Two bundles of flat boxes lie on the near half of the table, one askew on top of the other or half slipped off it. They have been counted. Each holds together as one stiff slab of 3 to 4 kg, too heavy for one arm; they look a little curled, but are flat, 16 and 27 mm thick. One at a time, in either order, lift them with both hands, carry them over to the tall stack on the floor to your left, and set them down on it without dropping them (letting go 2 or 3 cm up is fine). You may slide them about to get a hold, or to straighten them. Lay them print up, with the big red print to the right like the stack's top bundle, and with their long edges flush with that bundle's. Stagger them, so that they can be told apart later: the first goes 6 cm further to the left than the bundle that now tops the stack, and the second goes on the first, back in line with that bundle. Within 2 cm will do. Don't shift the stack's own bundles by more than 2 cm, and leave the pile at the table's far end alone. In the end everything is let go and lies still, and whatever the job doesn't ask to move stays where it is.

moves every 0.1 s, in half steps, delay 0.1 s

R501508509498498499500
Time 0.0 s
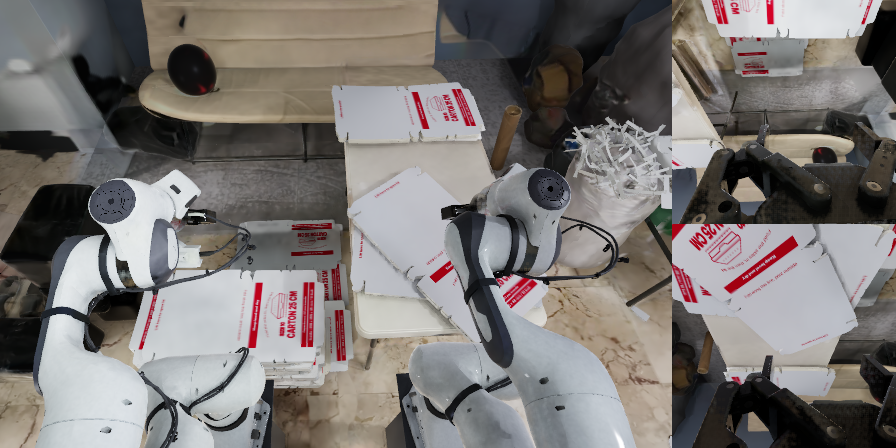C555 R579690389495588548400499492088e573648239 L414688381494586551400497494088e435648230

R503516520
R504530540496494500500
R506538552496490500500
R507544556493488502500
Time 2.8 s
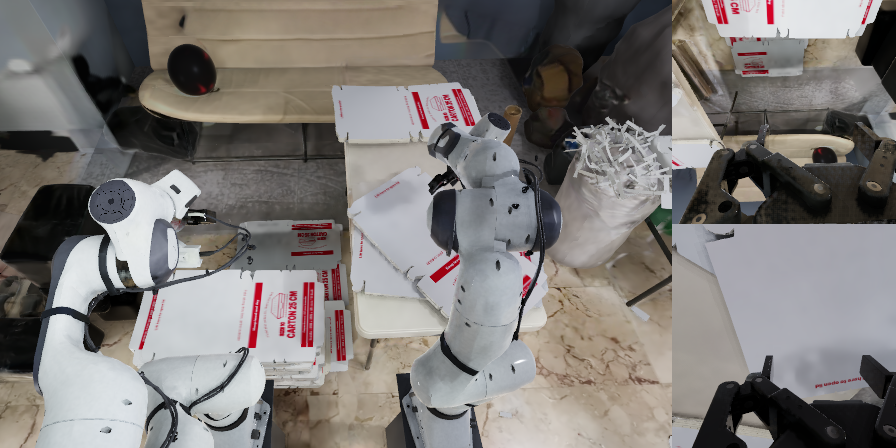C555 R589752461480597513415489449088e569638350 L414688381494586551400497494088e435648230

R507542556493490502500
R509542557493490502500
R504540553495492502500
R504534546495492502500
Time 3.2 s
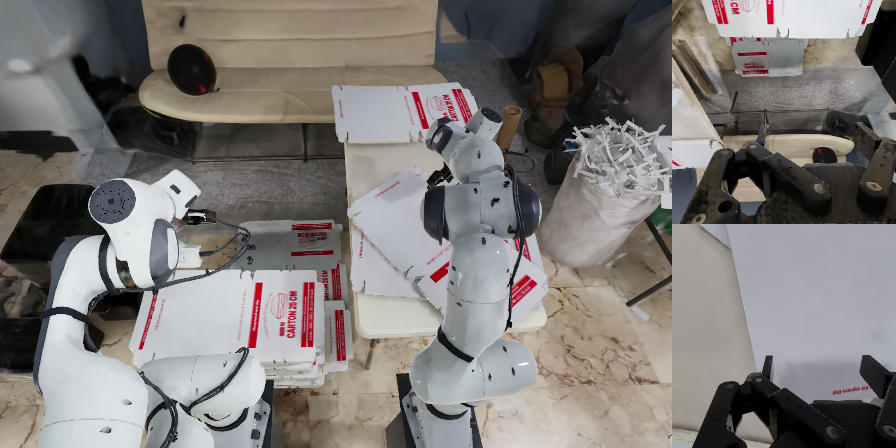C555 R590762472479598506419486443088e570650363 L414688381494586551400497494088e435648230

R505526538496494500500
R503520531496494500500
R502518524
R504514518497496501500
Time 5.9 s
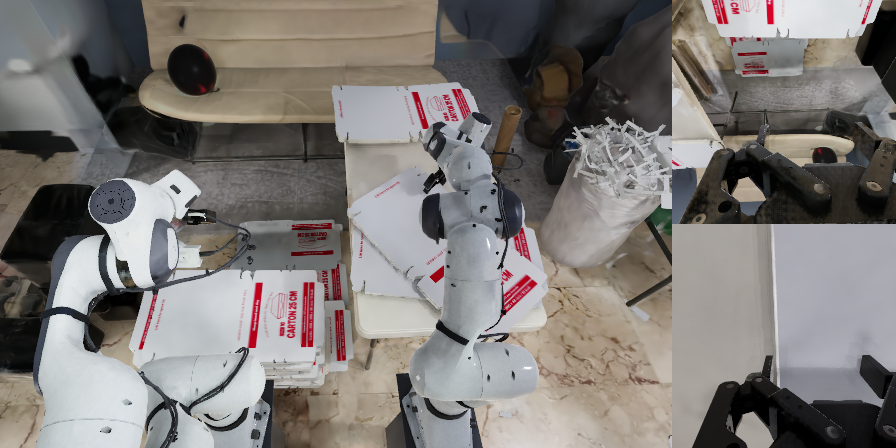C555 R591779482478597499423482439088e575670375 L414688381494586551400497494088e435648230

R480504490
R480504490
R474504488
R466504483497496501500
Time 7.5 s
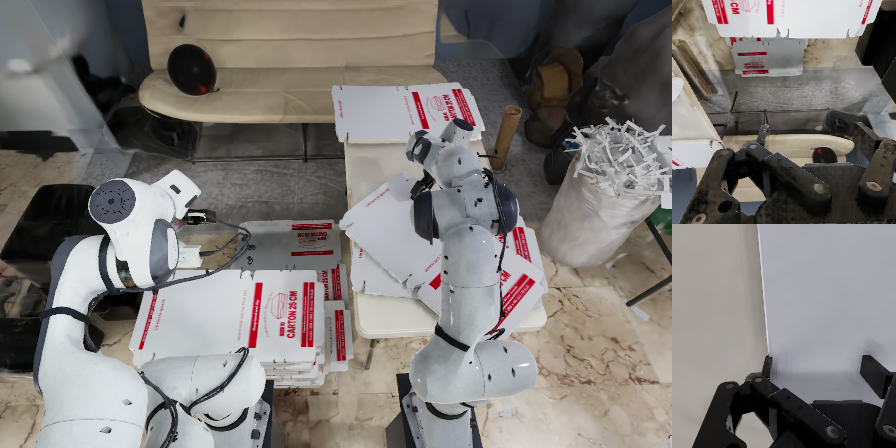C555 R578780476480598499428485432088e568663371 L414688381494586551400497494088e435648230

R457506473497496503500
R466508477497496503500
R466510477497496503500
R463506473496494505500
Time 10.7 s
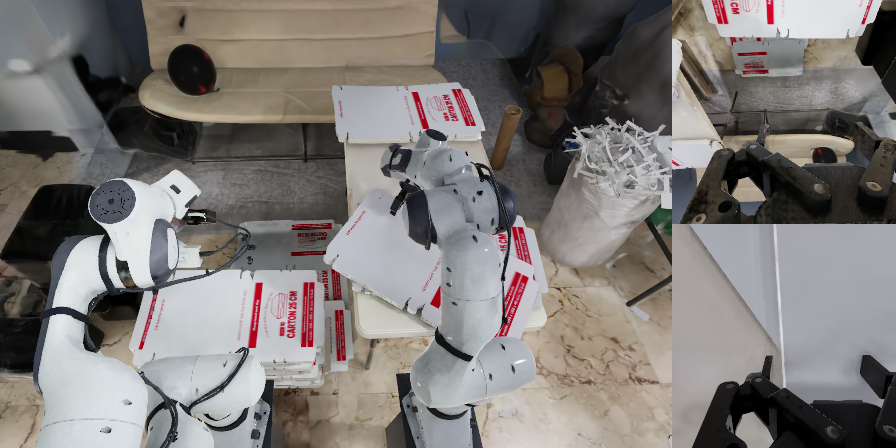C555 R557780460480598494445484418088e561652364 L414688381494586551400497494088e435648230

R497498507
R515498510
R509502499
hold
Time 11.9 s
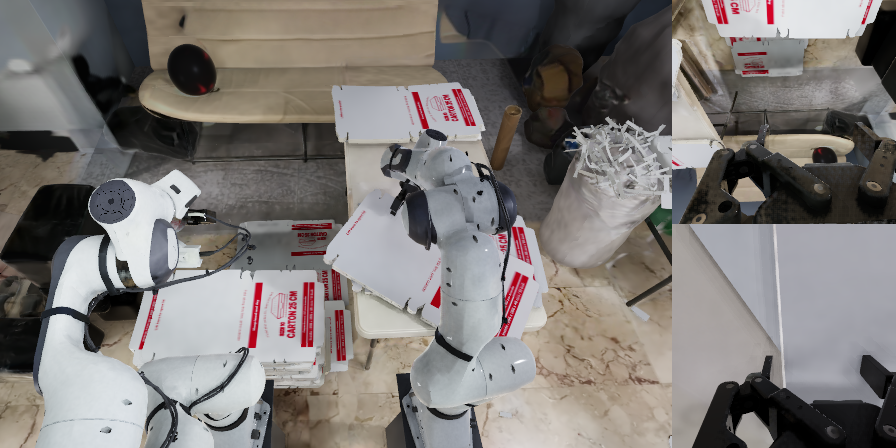C555 R557780461481598495444485418088e561651363 L414688381494586550400497494088e435648231

R499450497498512499500 L507526533498502493500
R498436493496516500500 L510532542499504491500
R509430486498518499500 L510534547499504491500
R518434481498520499500 L509534544500504489500
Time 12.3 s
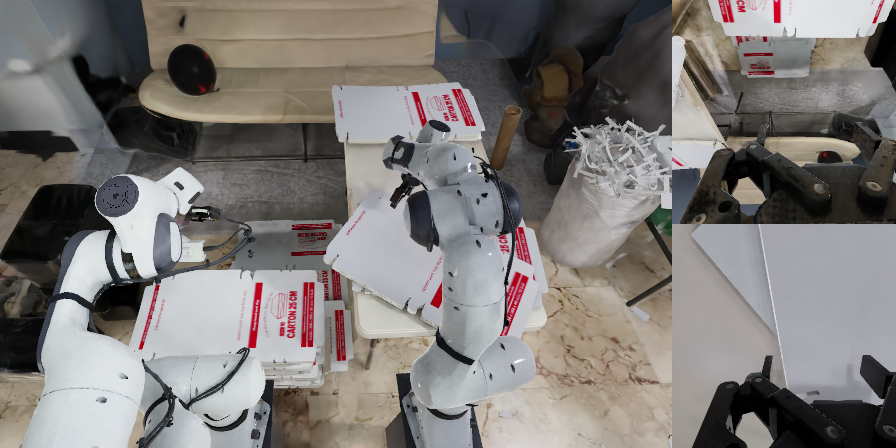C555 R557769461480598496436484425088e562647359 L415694387499587550400502495088e432642237

R530450464496520499500 L509534544498504489500
R539460459496518499500 L508534546498504489500
R549478454498518499500 L508534546499502491500
R550488453498520499500 L508534546499502491500
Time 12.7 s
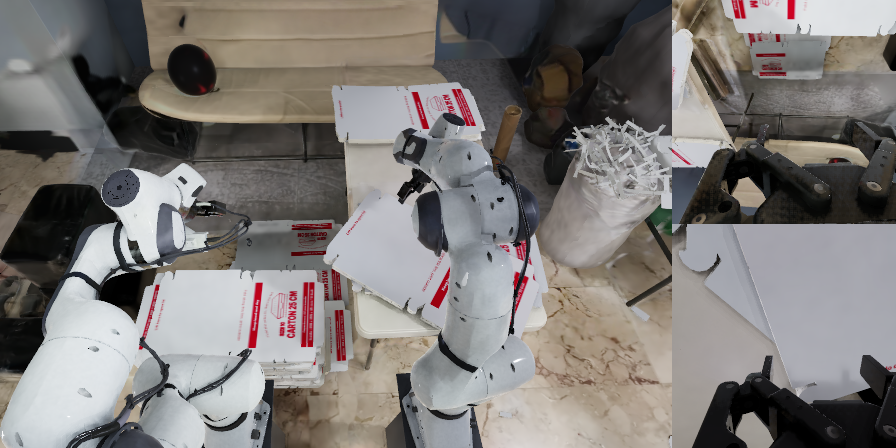C555 R564759455480598497426483435088e564640352 L416702396507587548400509497088e427634247

R551498451498520499500 L511534545500504489500
R550500453498520499500 L508532546500504489500
R551498451498520499500 L508534546500504489500
R551498451499518502500 L510536547499504491500
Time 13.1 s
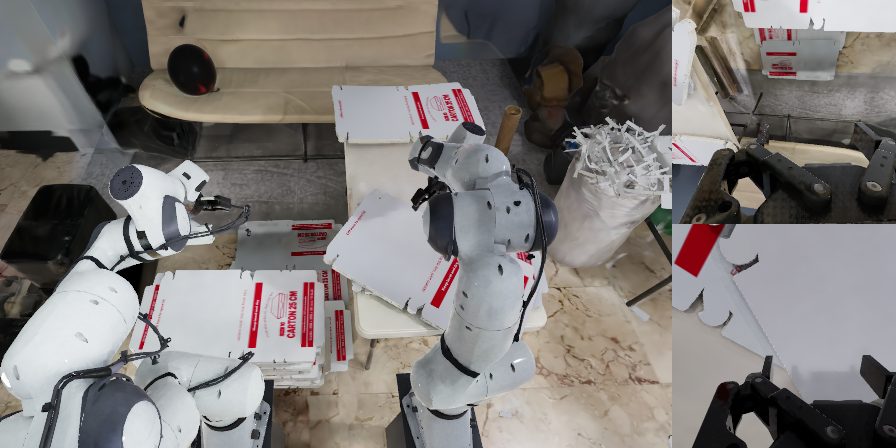C555 R576759446480598499417482448088e567634345 L418709405514587547401516499088e422628260

R550498453499518502500 L508534546497504490500
R550500453498520499500 L508534546498504489500
R548500452498520499500 L510534547500504489500
R548500452498518499500 L510536547500504489500
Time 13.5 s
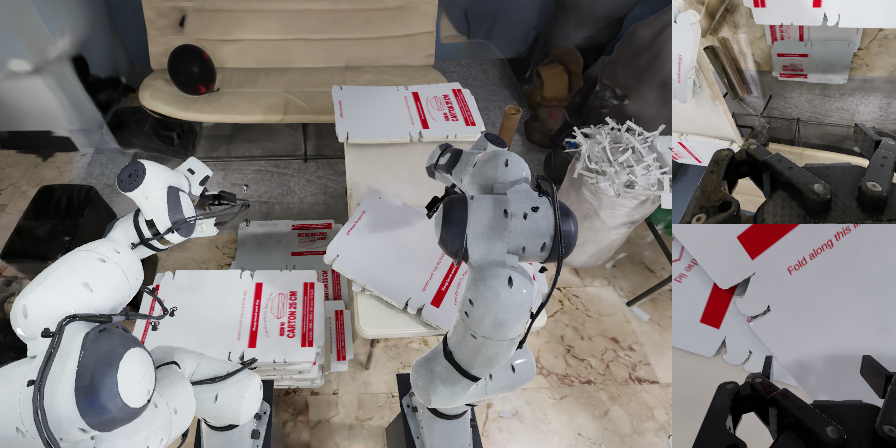C555 R587758436479598501410481461088e571631339 L420717414521587545403523501088e419624274

R552498451498518499500 L511538545499502491500
R552498453498518499500 L511536545500502489500
R548498452498518499500 L512538541500504489500
R549500450498520499500 L514538542500504489500
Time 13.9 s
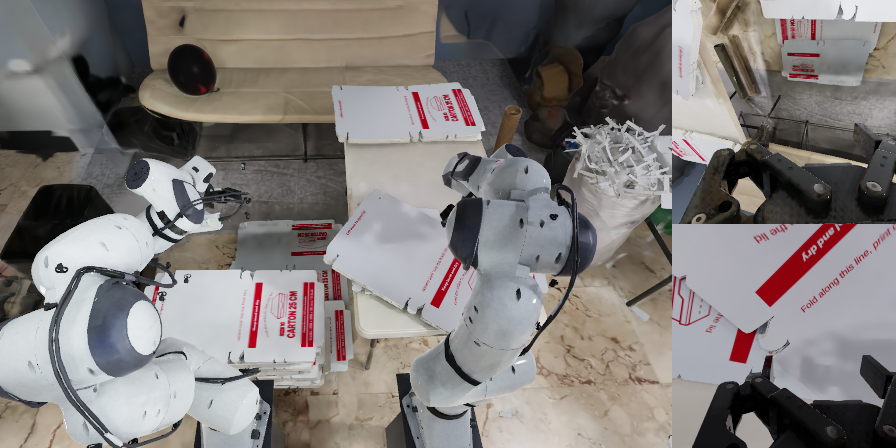C555 R598758427480598502405481474088e574628334 L422725422528585544405530502088e418622289

R551498451498520499500 L512540541499502491500
R550498453498518499500 L516542538499504491500
R550498453498518499500 L516542536499504491500
R550500453498518499500 L519542535500504489500
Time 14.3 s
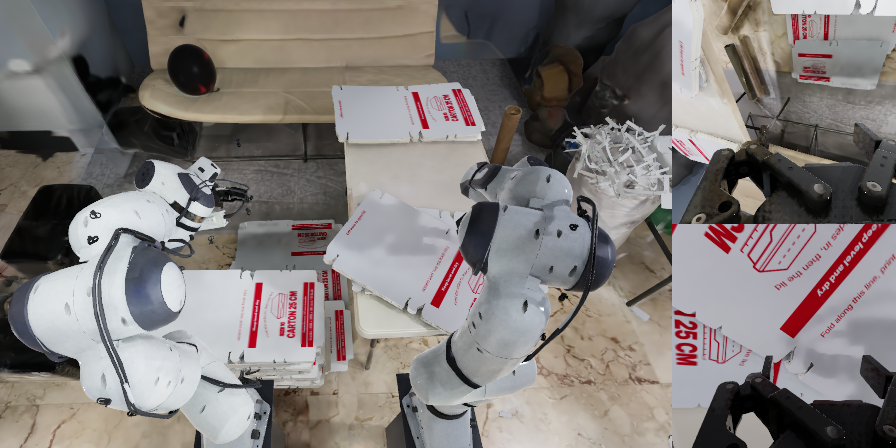C555 R610758417480598504402481489088e578626328 L425734430535584542407536504088e423622303

R548500452498518499500 L520544531500504489500
R550500453498520499500 L521544529500502489500
R549500454498520499500 L522544527499502491500
R550500453497518501500 L523544524499504491500
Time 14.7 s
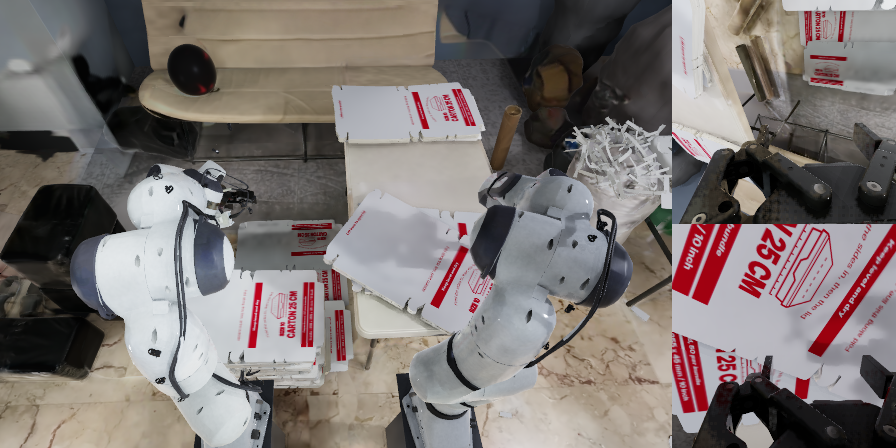C555 R621758408481598505402481504088e581624323 L430743436542581540410543506088e437625318

R548498452497518501500 L525548518498504489500
R548498452497518501500 L528546517500502489500
R545498453498518499500 L529546513499502491500
R547500454498518499500 L531546508499502491500
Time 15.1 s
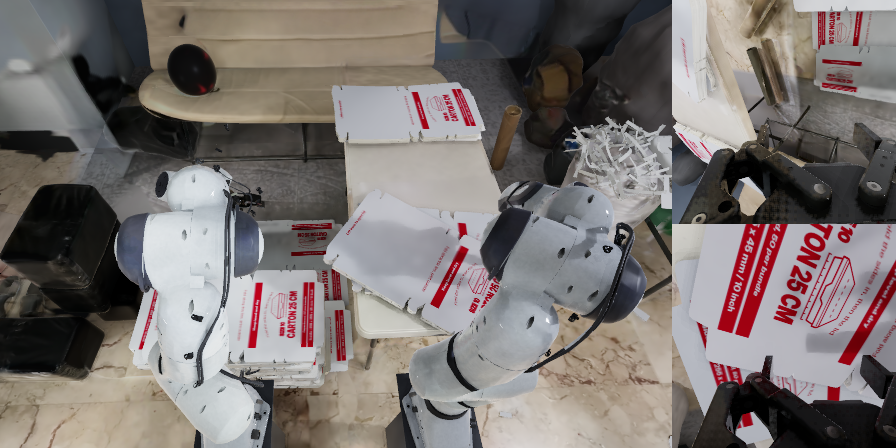C555 R632758398482598507404481518088e583624320 L435753439548579538413550507088e445630329

R547500454498520499500 L532546501500504489500
R550500453497520501500 L530546499500504489500
R547508454497518501500 L534544496499502491500
R546516457497518501500 L534542494499502491500
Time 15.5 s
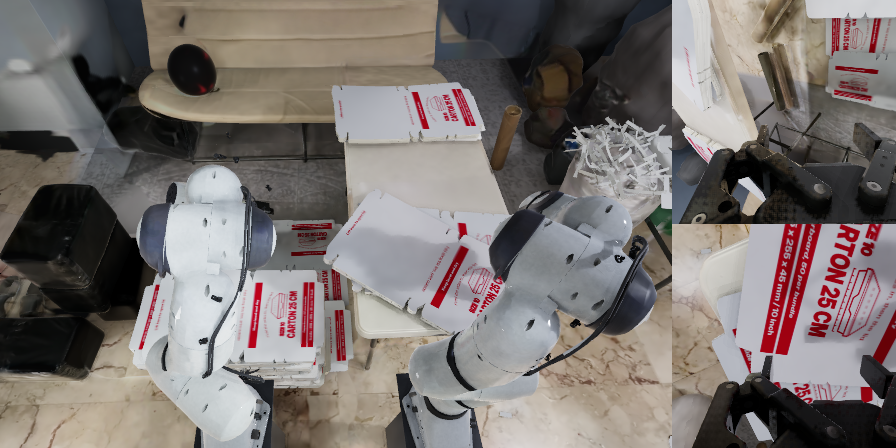C555 R644758388483598508407481533088e585623317 L442763438555576536417556508088e449635336

R524514477498510499500 L521524495500502494500
R516524487498508499500 L514520492500502494500
R513530488500512500500 L518520492500502494500
R520538480498512499500 L523528489500502494500
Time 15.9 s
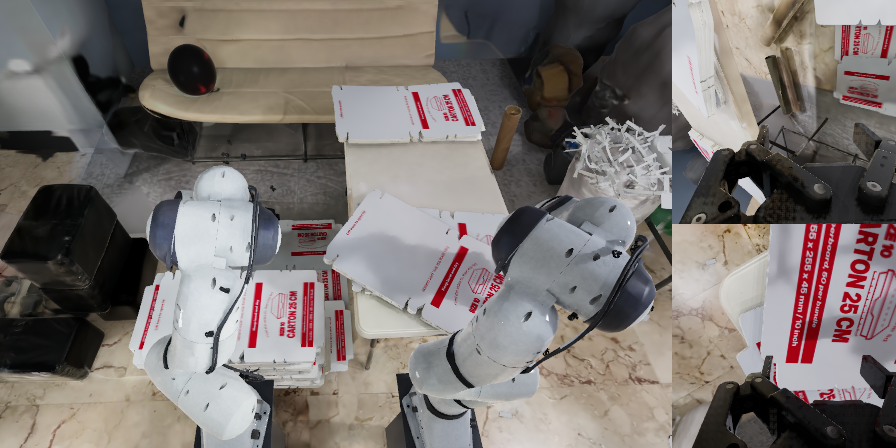C555 R649762383484598508411482542088e587624320 L447769436559573534420560509088e450638340

R510520491 L515518495
R501514498500504500500 L510508497
R500518500502506501500 L508508495499500497500
R501524496 L511510493
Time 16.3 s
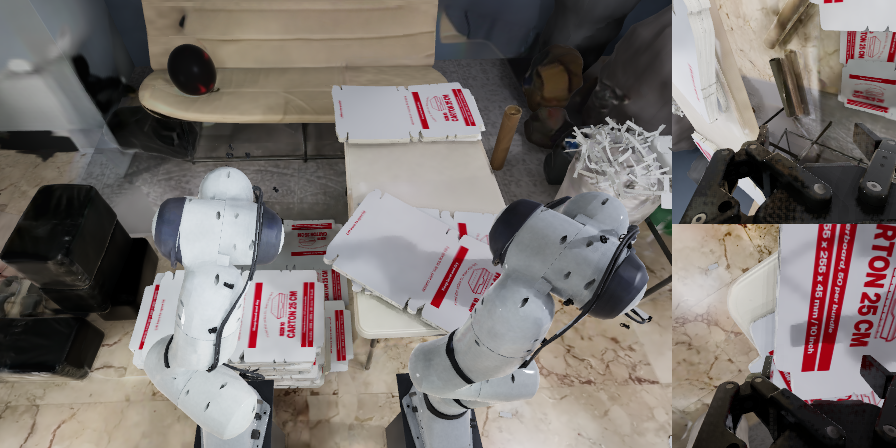C555 R652767381485598509414482547088e587626325 L450772435561572534422561510088e451640342

R501520498500504500500 L508510495500500496500
R499514502 L508508496
R497514501500504500500 L508510495
R498516499500504500500 L510510497501502498500
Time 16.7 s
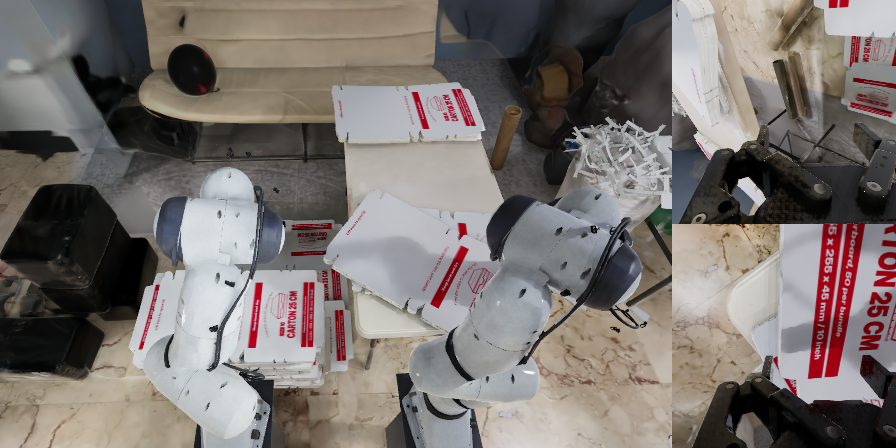C555 R652770381485598509415482550088e588627328 L451774433562571533423563509088e451640343

R500516500500504500500 L510510497
R500510500 L505506498
R497504501e508500496
hold
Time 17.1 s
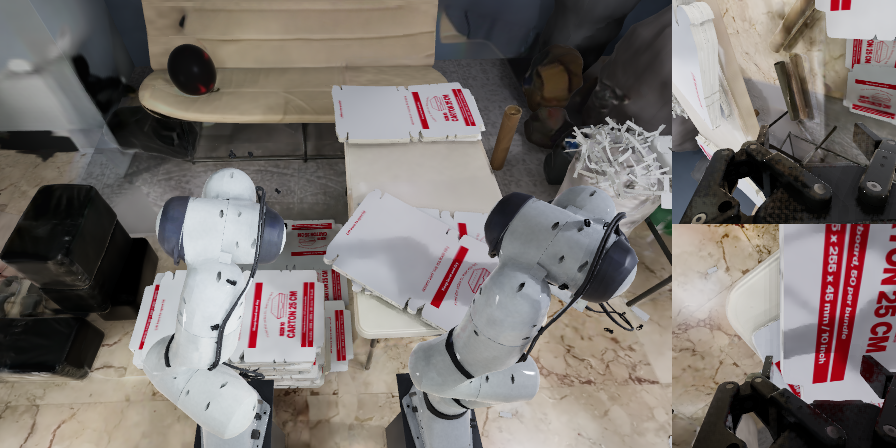C555 R652773381485598509416483551088e588628331 L453776433563571533423564510088e452641343

hold
hold
R496500499
hold
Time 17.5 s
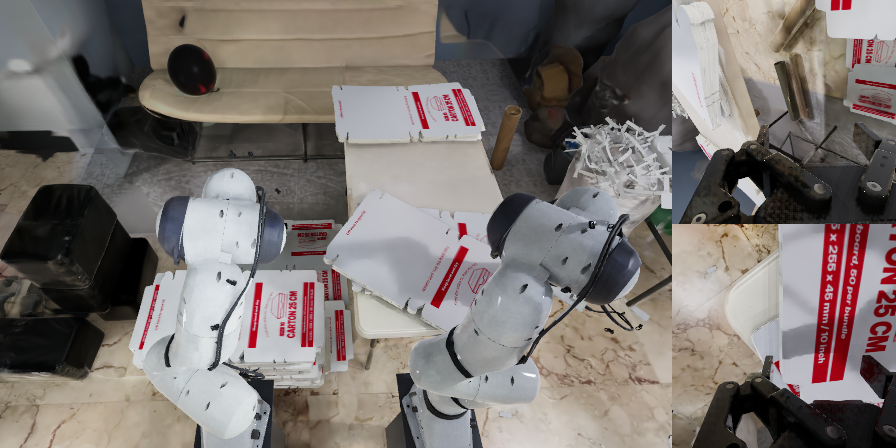C555 R652773381485598509416482551088e589628330 L453776433563570533424564510088e452641343

hold
hold
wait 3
R493512495
R488524491500502500500
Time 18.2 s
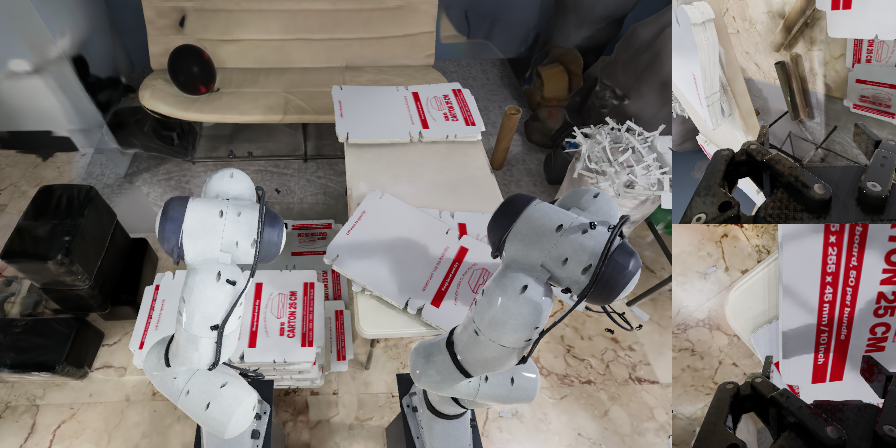C555 R652773380485598509416482551088e589628330 L453776433563570533424564510088e451641343

R485532490
R486534491
R490518498
R494504504
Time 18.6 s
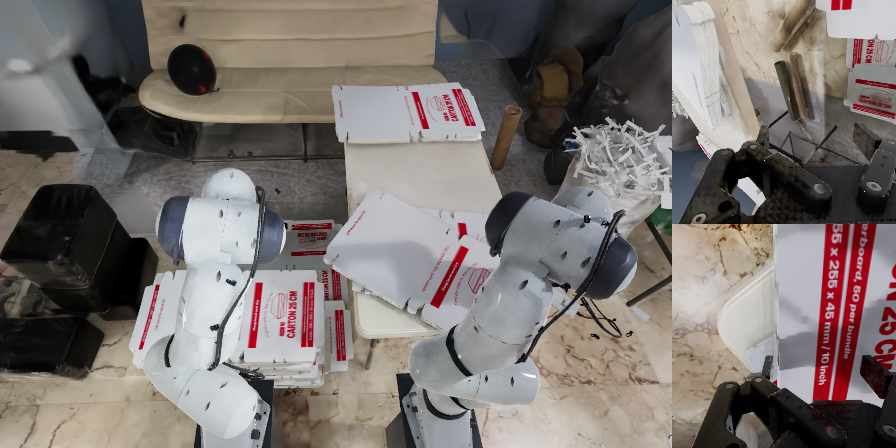C555 R649779378485598509416483552088e589629332 L453776433563570533424564510088e451641343

R491496512
R487498512
R482500513
R483498517
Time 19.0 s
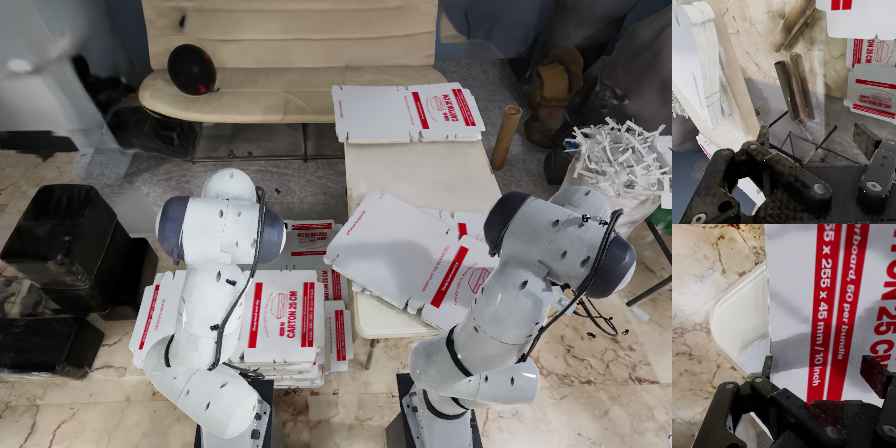C555 R648779380486599509416483552088e588629333 L453776433563570533424564510088e451641343

R476496523
R470494529
R464496533
R461494535500498504500
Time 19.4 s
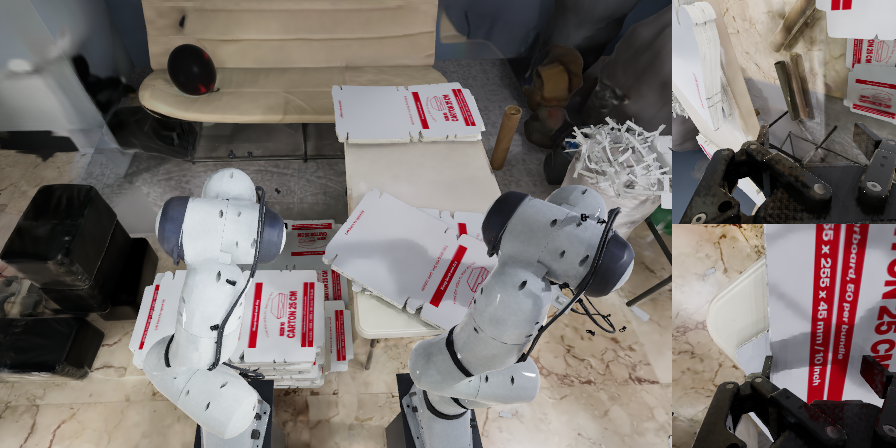C555 R647779381487599509416485552089e588629333 L453776433563570533424564510088e451641343

R455494539500496506500
R455494539500496506500e489498500
R452496544500496506500
R449494545502496507500e487498501
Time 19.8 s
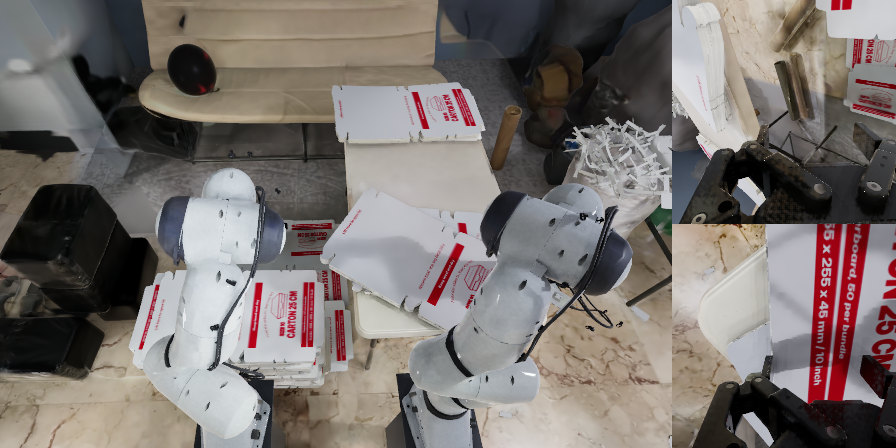C555 R645779383487599508415485551088e587629333 L453776433563570533424564510088e451641343

R449496549
R450492543502498505500e485498499
R449492549
R460498532500496504500
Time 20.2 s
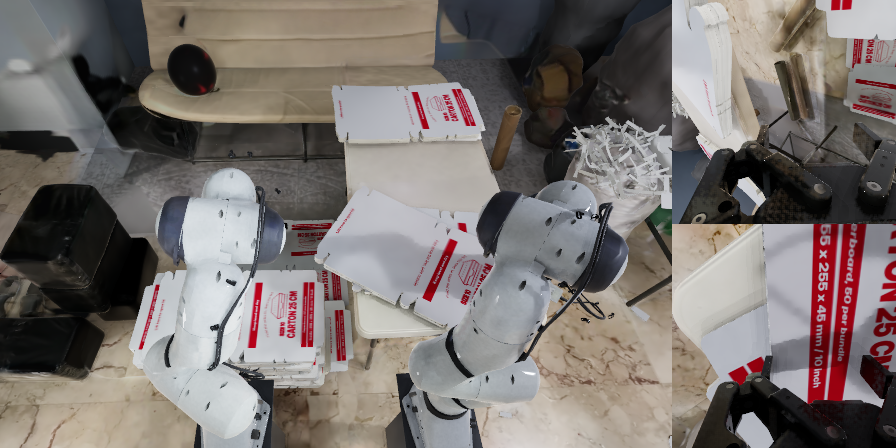C555 R640778389487599508414485549089e586629334 L453776433563570533424564510088e451641343

R470502523500496504500
R463502531502494505500
R461496536500496504500e489502507
R457500540500496504500
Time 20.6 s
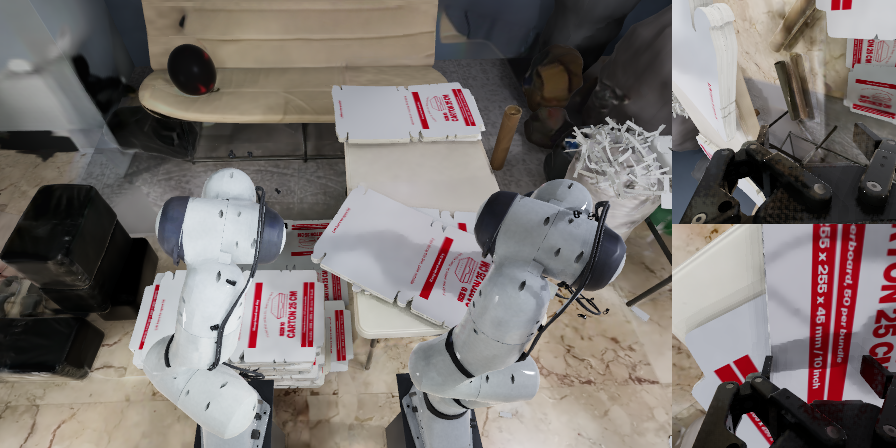C555 R638778392487599508414485548089e585629334 L453776433563570533424564510088e451641343

R458502531500496504500
R460506526500496504500
R456502533500496504500
R452498536500496506500e486502508
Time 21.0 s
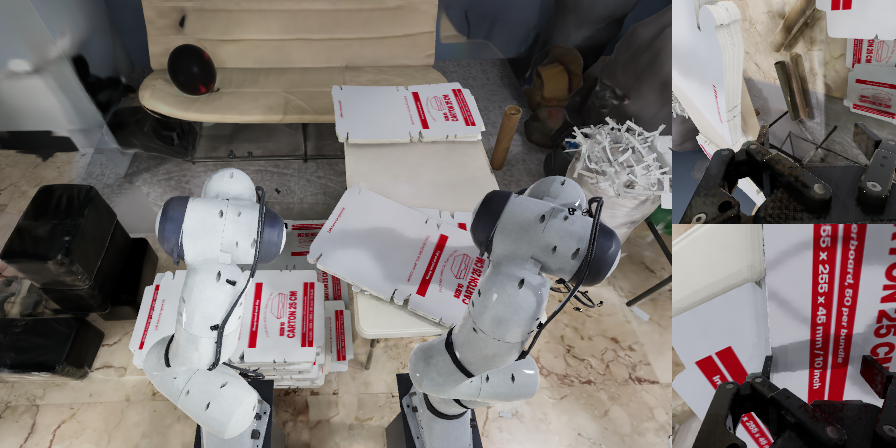C555 R636778395487599507412485546089e584630336 L453776433563570533424564510088e451641343

R446496542502496507500e486502508
R444500545502496507500
R457504529500498504500
R459498529500496506500
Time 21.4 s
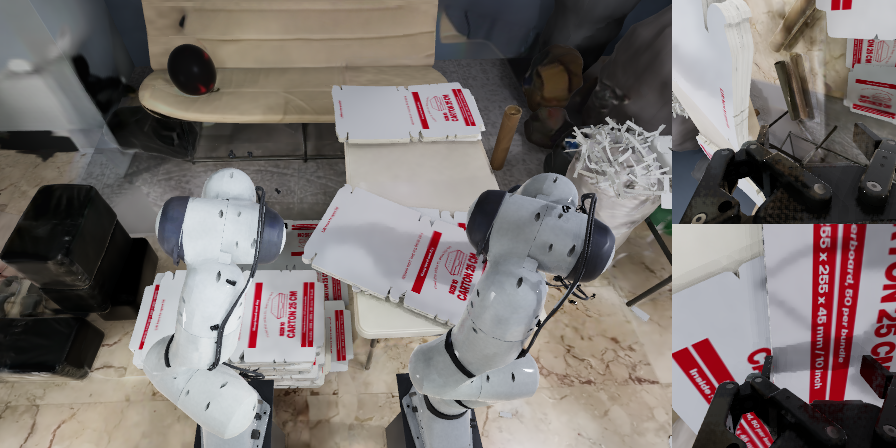C555 R631778399486599507412485544088e583630337 L453776433563570533424564510088e451641343

R456498537500494504500e488504510
R450504543500496504500e485506516
R448504547500496504500
R457502529500496504500
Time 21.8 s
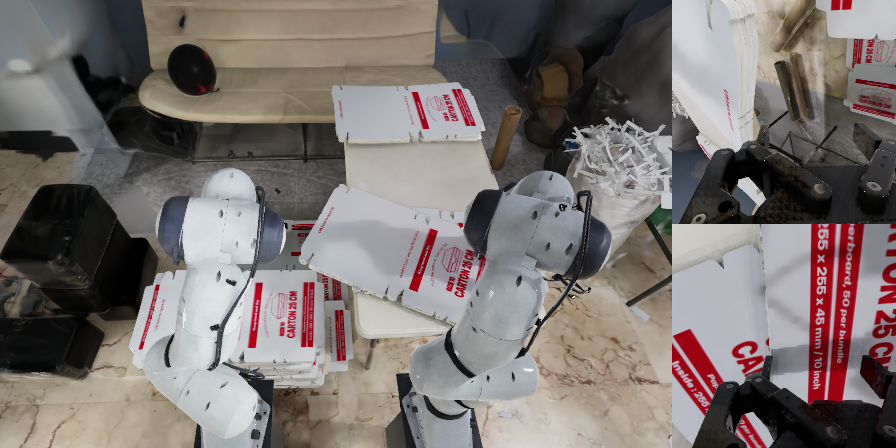C555 R629778403486599507410485542089e582631338 L453776433563570533424564510088e451641343

R453498529500494506500e489502507
R454500536500496504500
R460504528
R463506525500496506500
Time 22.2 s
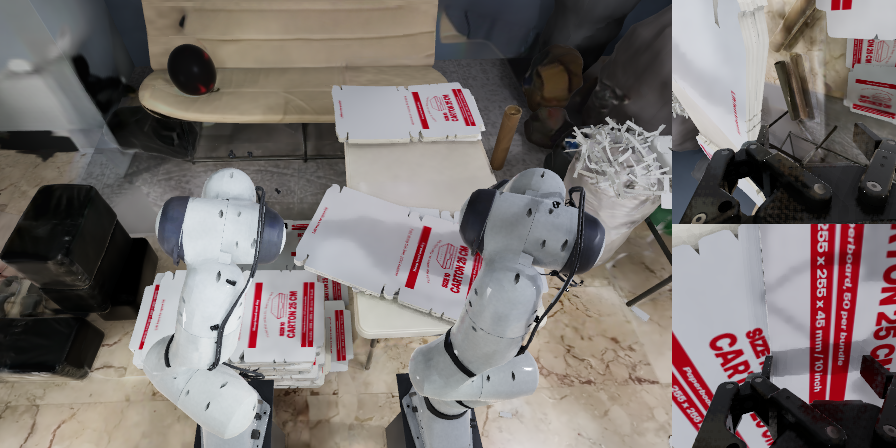C555 R625779407486599506409485539089e581631340 L453776433563570533424564510088e451641343

R460502528500494504500
R451500535500492504500e488504510
R449498539500494506500
R453502529500496506500
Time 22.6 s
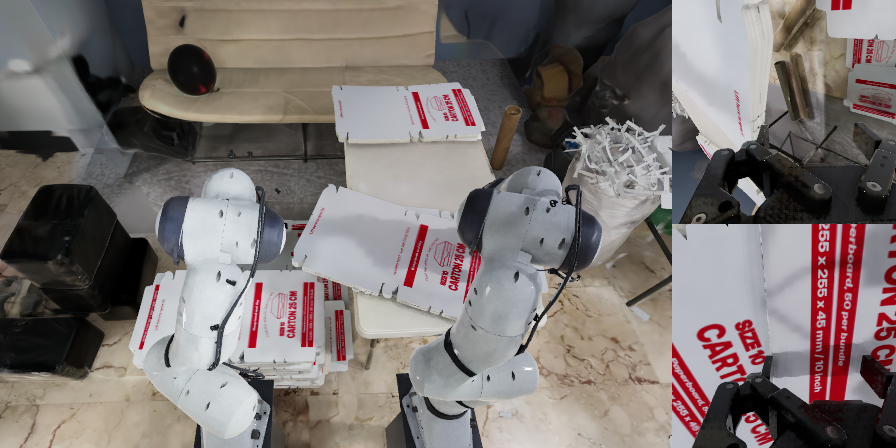C555 R622779410486599506408485536089e580632341 L453776433563570533424564510088e451641343

R461504524500498506500
R463506525499496504500
R457506529499494504500
R449504539499492504500e487508517
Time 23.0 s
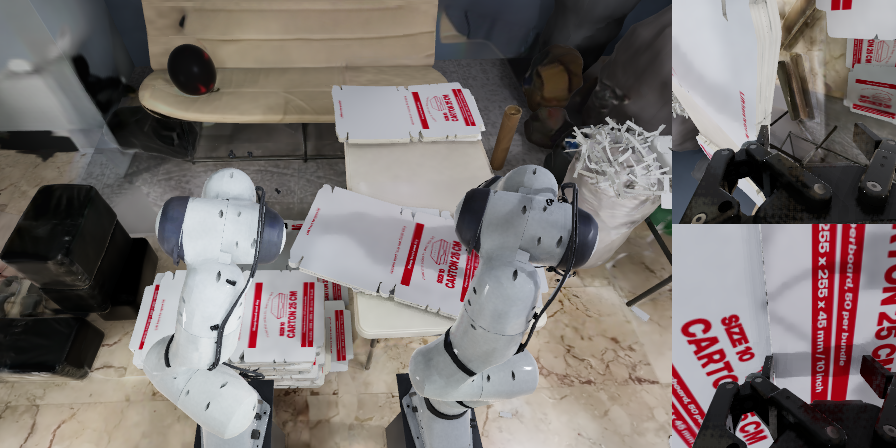C555 R620779412485599506408484535088e579632342 L453776433563570533424564510088e451641343

R448506540499494504500
R441504544500492506500e485510518
R445508550500494504500
R457502522498496506500
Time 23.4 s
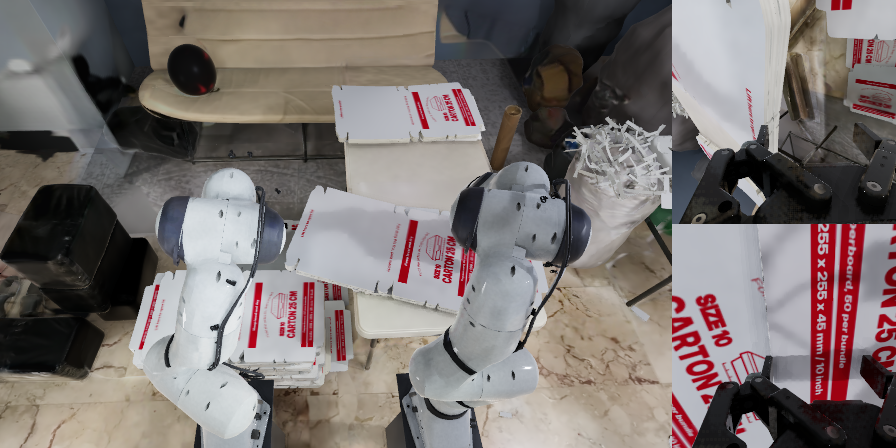C555 R617779417486599505406485531088e578634344 L453776433563570533424564510088e451641343

R452500527499494508500e488506508
R454504536500494504500
R459500523500496504500
R453498529500494506500e488506510
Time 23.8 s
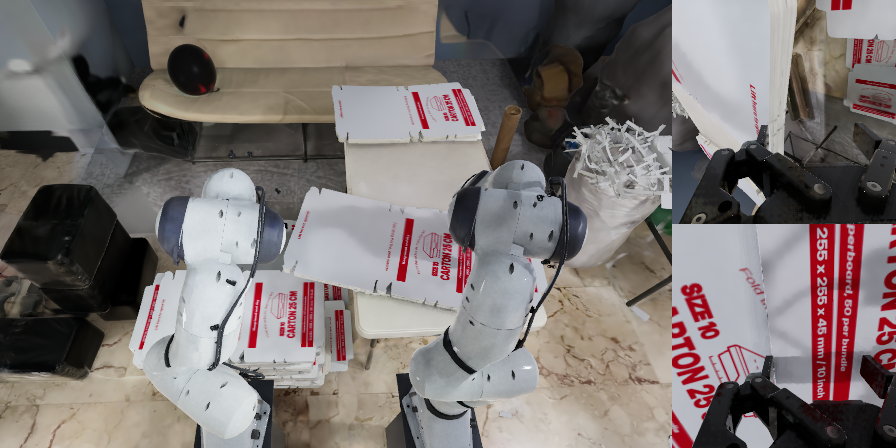C555 R614779420486599505405485528088e577635346 L453776433563570533424564510088e451641343

R451504533498494506500
R456504522498496506500
R461498519498496506500
R452500527500492506500e488506508
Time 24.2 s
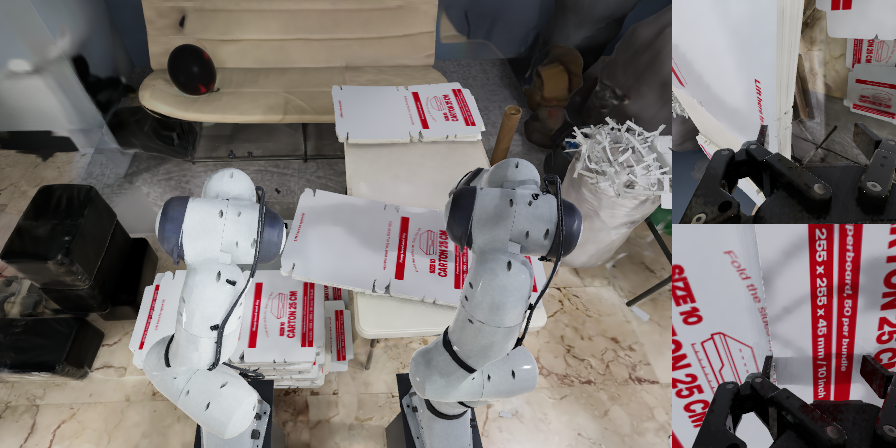C555 R612779424485599504405485526088e576636347 L453776433563570533424564510088e451641343

R447502533500490504500e486510514
R447504540499492504500
R456504520498496506500
R457504518498494506500
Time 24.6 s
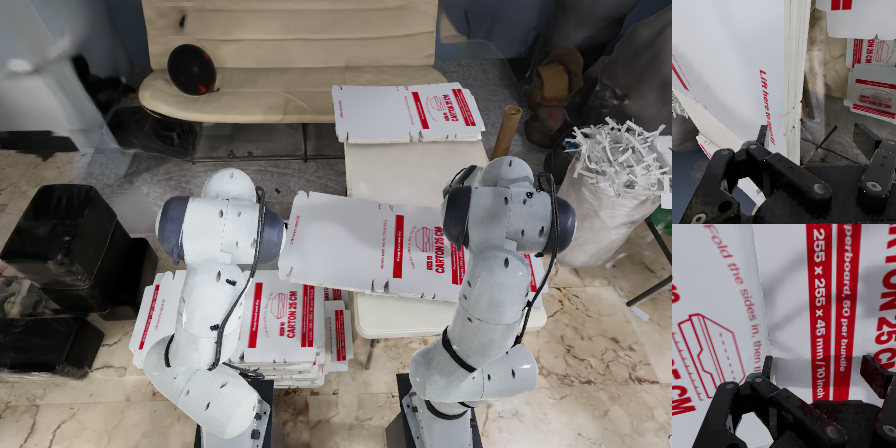C555 R608779428485599504403485521088e575637349 L453776433563570533424564510088e451641343

R455502528498494506500
R456500522498494506500e488506510
R456500522498494506500
R458504514
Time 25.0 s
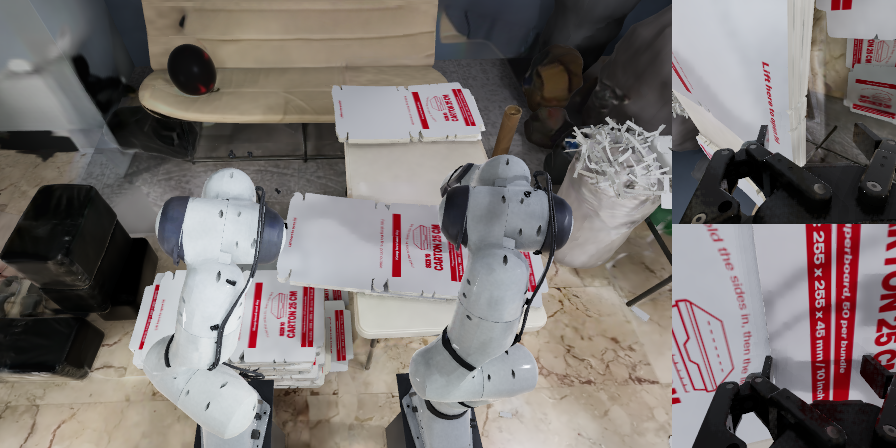C555 R606779432485599503403485517089e575638350 L453776433563570533424564510088e451641343

R463504507498498506500
R462504511498496506500
R458504514499496504500
R458504514499496504500
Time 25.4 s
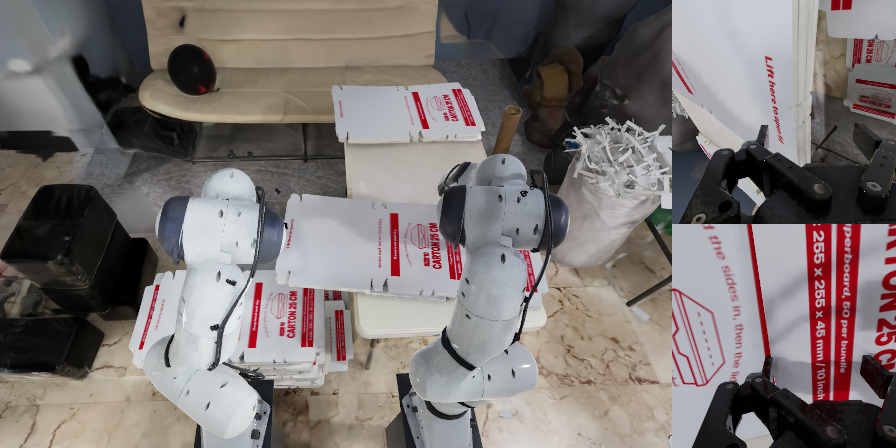C555 R604780433485599503402485515089e574638351 L453776433563570533424564510088e451641343

R463504507498498506500
R467504503498498506500
R470504501498500506500
R470502501
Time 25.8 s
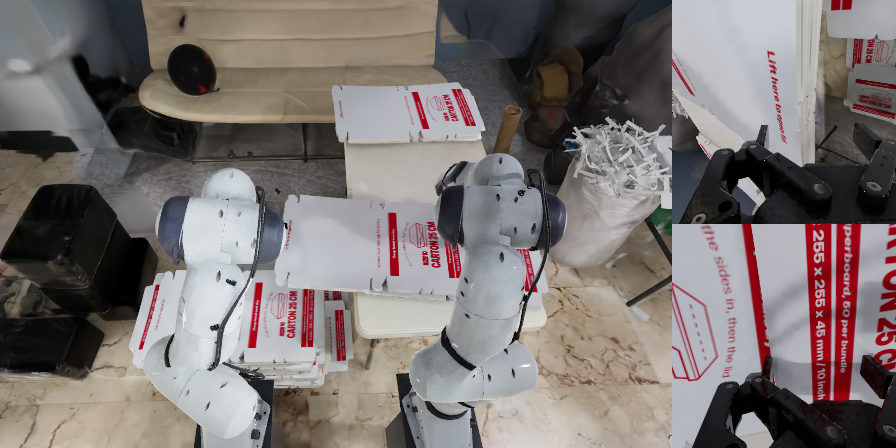C555 R603780435485599503402485514089e574639352 L453776433563570533424564510088e451641343

R500500500500500500500
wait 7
R499498497500500504500 L503502499
R500498496500498506500 L506504496500498500500
R502492490501496515500 L514506490500494500500
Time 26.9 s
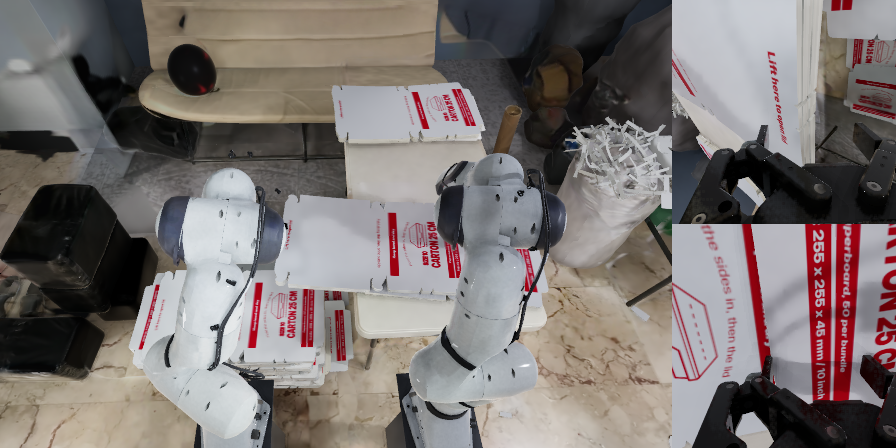C555 R603779434484599503402484513088e574639352 L453776433563570533424564510088e452641343

R502488488500496522500 L520506486500494500500
R504484482502494529500 L528506483500494500500
R504484482502492529500 L528508483500492500500
R504484484502494529500 L530512482500492500500
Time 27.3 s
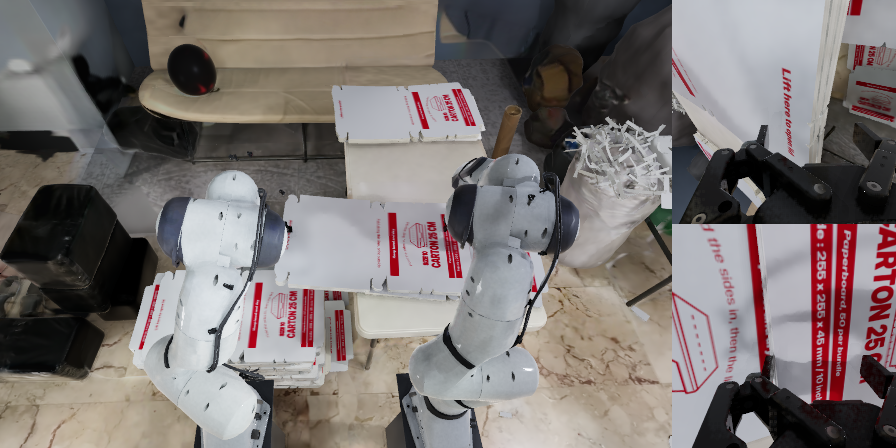C555 R603777431468595502406468510088e579638350 L458777430562570536424564506088e453640341

R504484484502494529500 L530514482500492500500
R505488487503494527500 L522518491
R507492488502494524500 L514522497
R504494495501496515500 L507518503502500501460
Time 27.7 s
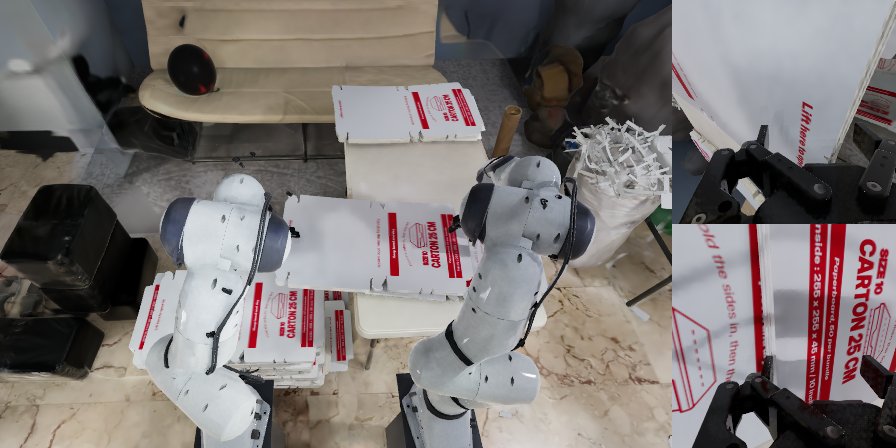C555 R604774427449586502414449505088e585639350 L463780426560570538423564503088e455639340

R501494498501498509500 L505514504502500501460
L503506503500500500460
L499502502500500500460
L501500503500500500460
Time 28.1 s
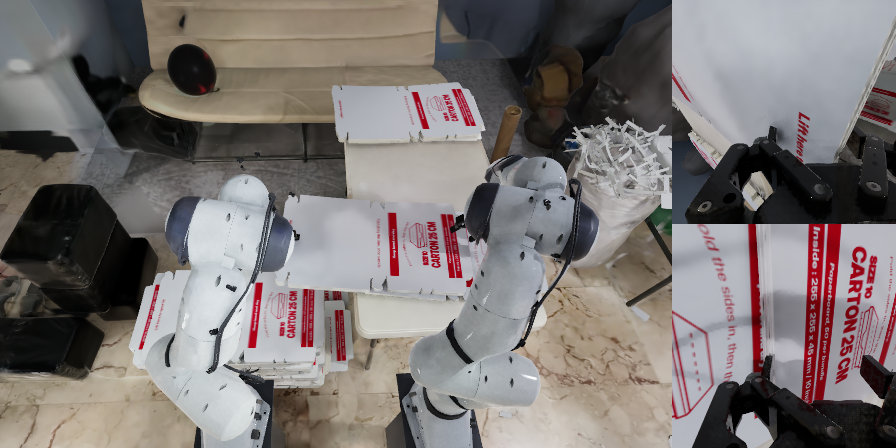C555 R604773426445583502417444503088e587640351 L464782426560570539423564503071e456640341

L501500503500500500460
L501504503500500500460
L502508501499500497490
L501516503500500496490
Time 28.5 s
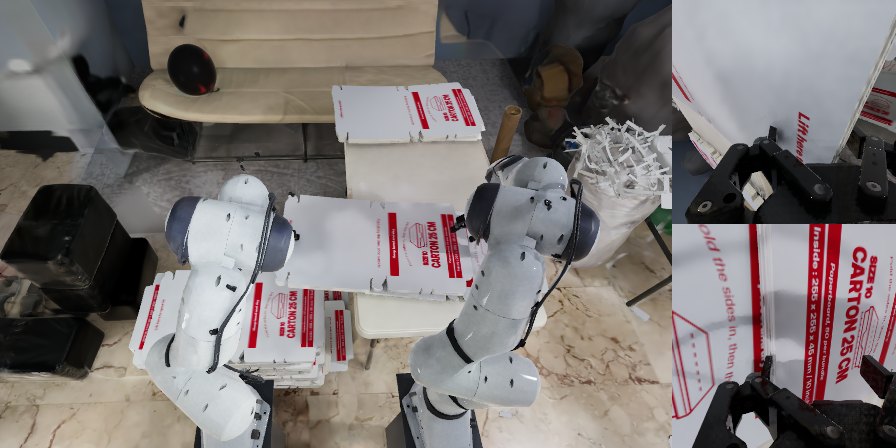C555 R604773426444583502417444503088e588640351 L464782426560570539424564503070e455641341

L501526503498500493490
L501534503498502493460
L501536503500502496460
L501532503501500498460
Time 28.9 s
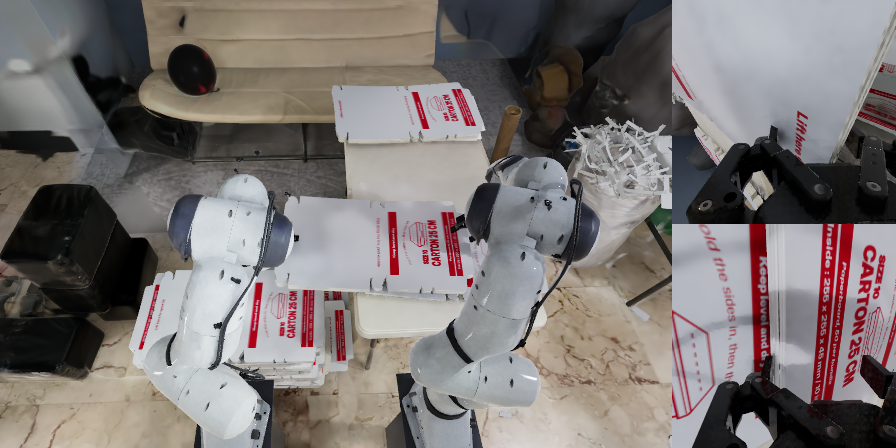C555 R604773426444583502417444503088e588640350 L464785426565566538428569503069e455643345

L499530502499500502490
L499532502497502501490
L499536502
L499532502499502502490
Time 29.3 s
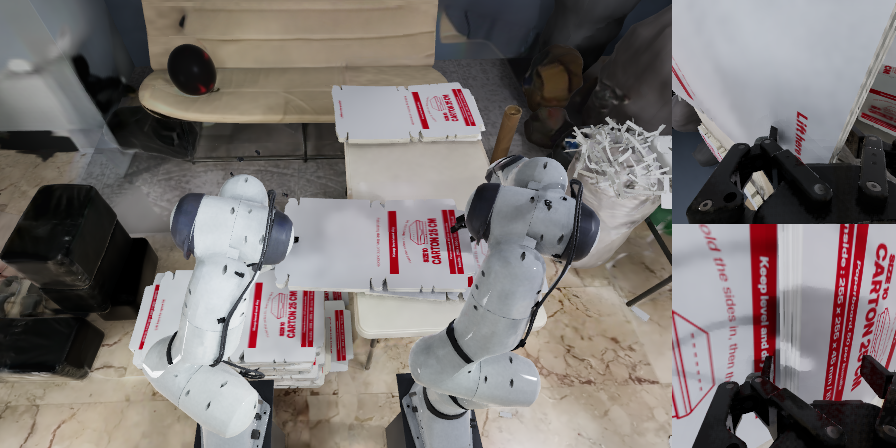C555 R604773426444583502417444503088e588640350 L464787427567563539431572503069e455646347

L497530501
L497530501499500504490
L497530501
L497528501498502506490
